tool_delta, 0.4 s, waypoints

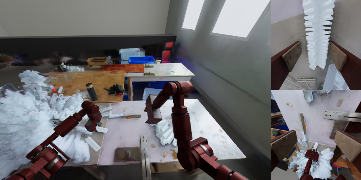R 68 484 354, -23 94 24, 5 26 -96, 70. L -326 725 413, 1 100 0, -20 0 -98, 49. Base. Camera 749, 0 61 79, 100 1 0

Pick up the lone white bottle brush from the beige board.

R500499499500500500499 L499500504500499500458 B500500500
